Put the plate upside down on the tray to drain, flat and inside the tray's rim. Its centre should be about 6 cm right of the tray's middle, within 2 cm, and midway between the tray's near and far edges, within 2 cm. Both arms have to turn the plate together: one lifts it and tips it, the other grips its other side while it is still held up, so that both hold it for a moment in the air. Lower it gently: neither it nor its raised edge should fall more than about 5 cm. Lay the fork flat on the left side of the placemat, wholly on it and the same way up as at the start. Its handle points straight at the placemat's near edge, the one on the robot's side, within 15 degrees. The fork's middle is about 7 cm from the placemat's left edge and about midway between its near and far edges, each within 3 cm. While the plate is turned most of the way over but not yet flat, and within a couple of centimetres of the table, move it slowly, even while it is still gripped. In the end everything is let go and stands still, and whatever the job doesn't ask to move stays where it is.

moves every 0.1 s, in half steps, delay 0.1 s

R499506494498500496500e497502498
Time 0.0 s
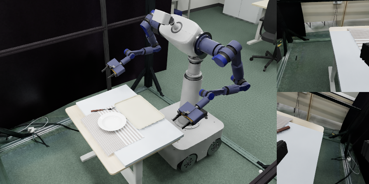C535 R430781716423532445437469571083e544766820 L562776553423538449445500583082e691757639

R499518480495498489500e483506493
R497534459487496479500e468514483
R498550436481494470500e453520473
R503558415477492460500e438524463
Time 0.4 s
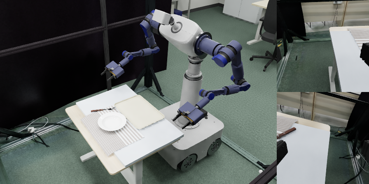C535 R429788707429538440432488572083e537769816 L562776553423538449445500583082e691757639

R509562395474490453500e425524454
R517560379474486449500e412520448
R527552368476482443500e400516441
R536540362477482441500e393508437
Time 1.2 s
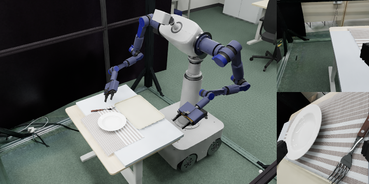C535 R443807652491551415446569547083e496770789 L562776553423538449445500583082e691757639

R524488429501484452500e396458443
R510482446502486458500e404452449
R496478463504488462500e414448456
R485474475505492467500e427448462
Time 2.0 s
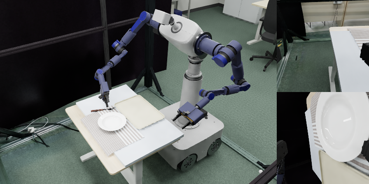C535 R442798636529549418482587546083e464753772 L562776553423538449445500583082e691757639

R495498504e494494498
R499502504
R501504506
R501502506
R501502506
R501504506
R501502503
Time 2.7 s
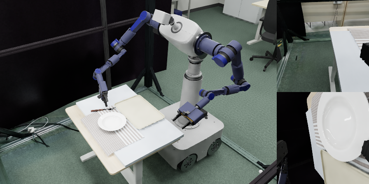C535 R441798636529549418483587546083e462751771 L562776553423538449445500583082e691757639

hold
hold
R500508500 L495502504503506502468
R501516498500498500500 L491502506507510505468
R502520497 L487502508508514506481
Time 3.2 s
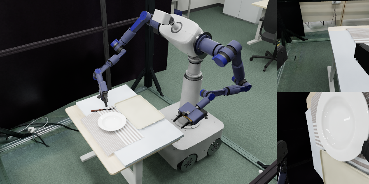C535 R441800637530550419482587547083e463751770 L562776554421538453448498585056e694756634

R503522495501496498500 L482502509509516508495
R505524493 L482502509507516507500
R503524495500496500500 L483502510508516506500
R503522495 L483502510508518506500
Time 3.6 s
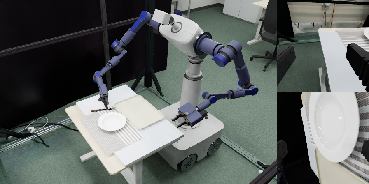C535 R442806636533551420481586547083e464752767 L558777556414537465459489591052e700754619

R502522494500496500500 L482502509507518507500
R502522494 L482504509507516507500
R503522492500496500500 L484504509508516506500
R505520489 L484502509507516505500
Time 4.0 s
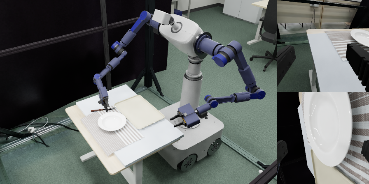C535 R442812636535551421479586547083e465752762 L554777559408533479472481594052e704750602

R508514484 L482502509505516506500
R511512481 L482502509505516506500
R509510480 L484502509507516505500
R509510480 L483502510507518505500
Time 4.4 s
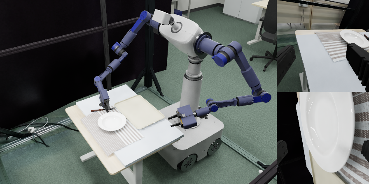C535 R445814632536550421480586546083e466752757 L550778561405530493485475596052e704745585

R509512480 L482502509505518506500
R508510481 L483502508505516503500
R508508484 L483502508505516503500
R505502489500500500484 L483500508504516505500
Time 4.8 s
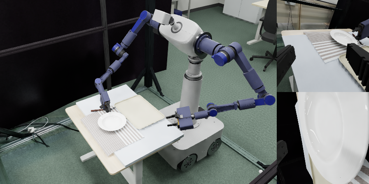C535 R446816628536550421480587546083e467752754 L546778564404527507498470595052e701738567

R502498497500500500484 L483502508505516503500
R500498500500500500472 L482500509505516503500
R501500498500500500477 L481500506503516502500
R499498497500500500467 L481500506503516502500
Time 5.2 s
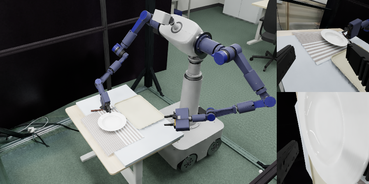C535 R446817628536551422479586547050e468752753 L542779566405524519511466593052e694731553

R501498498500500500475 L481500506503516502500
R501498498500500500463 L481500506503516502500
R501498498500500500472 L481498506503516502500
R500500500500500500486 L481498506503516502500
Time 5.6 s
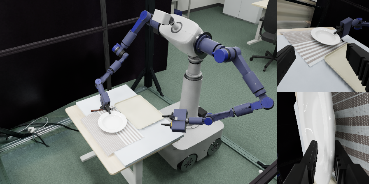C535 R446817628536551422479586547009e468752753 L538780569408522532522462590052e685727543

R500500500500500500493 L481500506503516502500
R500494500500500500493 L481500506503516499500
R500492500500500500493 L480500508503516499500
R500484500 L480498508503512499500
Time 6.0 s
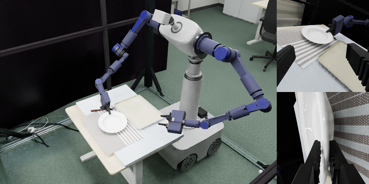C535 R447816627535551422479586547009e467752753 L535781571412521543533459585052e677725537

R500474500 L482498509503510499500
R502472501499498502493 L482502509503512499500
R502474501 L483502508503510499500
R508478503501496506493 L482500509502510501500
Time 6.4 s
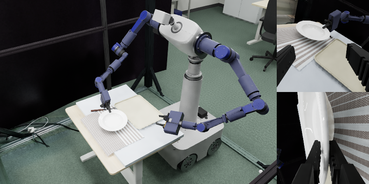C535 R447811627536551422479586546009e466752756 L531781572416521550538457582052e670724534

R515480506500494510493 L483502510501510498500
R517480507500494510493 L482502509501510498500
R516480508500494510493 L482500509503510499500
R516480508499494509493 L482500509503508499500
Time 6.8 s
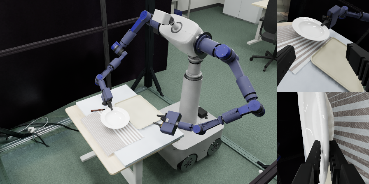C535 R451806629536554424470584546009e464751760 L528782574420521557544455578052e663725532

R517480507500494507493 L482502509501508498500
R517482507502494508493 L482502512502510497500
R517480507500492510493 L482500509502510497500
R517480507500492510493 L482502509504508498500
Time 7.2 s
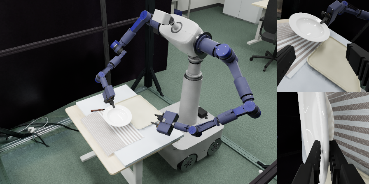C535 R455802630537557426463582544009e462750764 L524783576425521562548453574052e656726531

R517482507500494510493 L483502510503508499500
R517480507499494509493 L482502512502510497500
R516480508499494509493 L482502509502510497500
R515480506500494510493 L482500509502508497500
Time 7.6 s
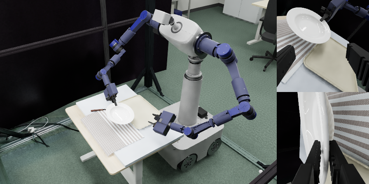C535 R459798632536559428455579542009e460749767 L520783578430521568552450569052e649726530

R517480507500494510493 L482502512502508497500
R516480508500494510493 L483502510502510497500
R516480508500494510493 L483502510504510498500
R515480506499494509493 L480502511504508498500
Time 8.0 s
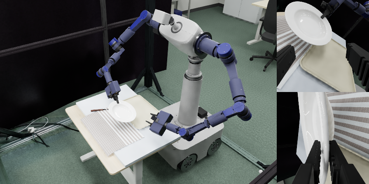C535 R463794634535562430447575540009e458747769 L517784580435521573555447565052e641727529

R515480506499494509493 L482502512503508495500
R517480507500494510493 L483502510502508497500
R517480507502494508493 L482502509502508497500
R523474509500490514493 L477488513505510493500
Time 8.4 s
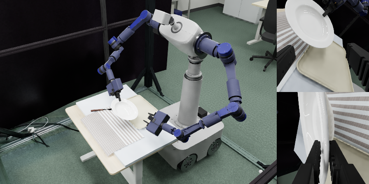C535 R467790635534565432441571538009e456744771 L513785583440521577557444560052e633727530

R529466510500484522493 L470476519505514493500
R536458515501484523493 L464468521506514495500
R538454516501484523493 L460464523506512495500
R538456516500484524493 L463466523505512493500
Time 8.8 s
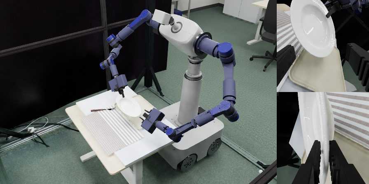C535 R474782639531571436426560530009e452739772 L506779587449520583559438551052e622725530

R534460514500484524493 L464468521505514493500
R527468511499486519493 L472474517505512496500
R519476508500490514493 L479480513505508496500
R509488504502494508493 L491490506
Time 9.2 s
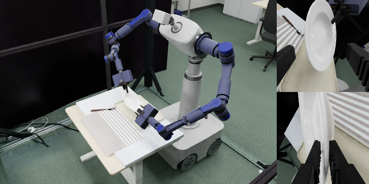C535 R480775641526575440415547522009e449734771 L500774590457519588560433544052e612723532

R501496498
hold
hold
hold
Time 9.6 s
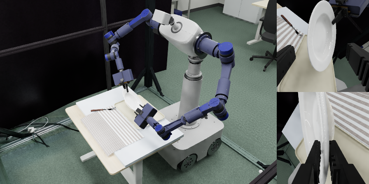C535 R479775642526576440414546522009e448733771 L499773591457519588560433544052e610723533

L497508505
L495516511499500497500
L495520514501500496494
L494522515501500496494
L495518514
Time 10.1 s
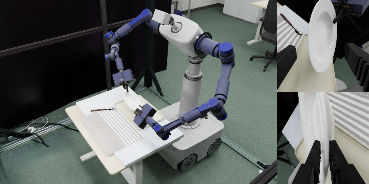C535 R479775642525576440414546522009e448733771 L498776593458520589559432543048e608724534

L495518514501500496500
L494522515
L495518514501502496500
L495518514501502496493
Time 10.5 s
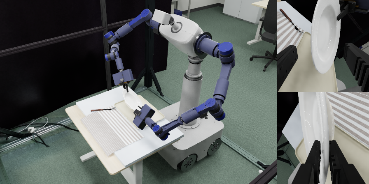C535 R479775642525576440414546522009e448733771 L497781596459521589557430543047e605726536

L493520514499500497493
L494518513
L493512517501500498500
L491508523
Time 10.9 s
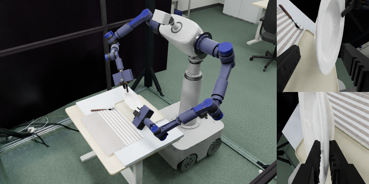C535 R479775642525576440414546522009e448733771 L496784599459521589556429543042e603728538

L491506520
L491506520500500500494
L491506523500500500494
L491506520
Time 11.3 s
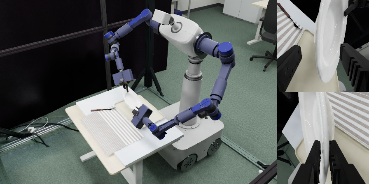C535 R479775642525576440414546522009e448733771 L494786603459522589555429543037e601729540

L492504519500500500491
L492504519500500500492
L495504511500500500468
L499502504500500500470
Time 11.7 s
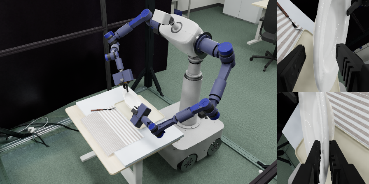C535 R479775642525576440414546522009e448733771 L492786607460522589556429542017e600730541

L500500500500500500484
L500500500501500498493
L500500500501500498493
L500500500501500498493
R499498502494500508493 L496494499495500507493
R499496502490500515493 L492490497490498515493
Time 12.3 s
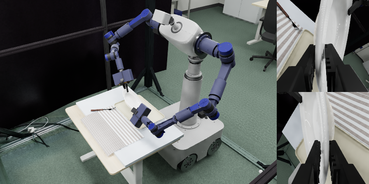C535 R479775642523576439413545522009e448733772 L492786607459522588557431544009e600730541

R499494504484498523493 L489488498484498523493
R498492506480498530493 L488484497480498530493
R498494506479498531493 L488482497479498531493
R498496506480498533493 L488482497480498530493
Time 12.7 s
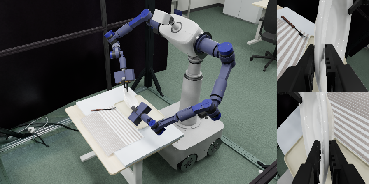C535 R478774643509570429405528516009e449735778 L489783606453526584569452553008e604730539

R498496506480498533493 L489482498481498531493
R498498506479498534493 L488482499481498531493
R499500509477498533493 L490482500480498530493
R500500507479496531493 L493482500480498530493
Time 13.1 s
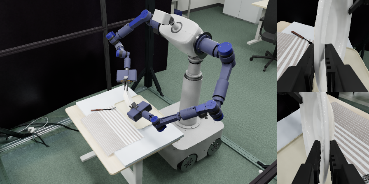C535 R478772644494558418401506512009e453740785 L486778606446526580577479560008e608731538

R500502507480496533493 L493484500480498530493
R498502506480498533493 L492484502480498530493
R498502506479498531493 L493484503480498530493
R500504507479496531493 L496484502479498531493
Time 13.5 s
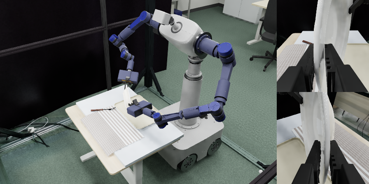C535 R477772645483541410402484511009e461747793 L485775607439525575578508562008e613734538

R500506507479496531493 L496486502479498531493
R497506508479498531493 L495486504480498530493
R495506507479498531493 L497488505478496529493
R497508505479498531493 L498488506478496529493
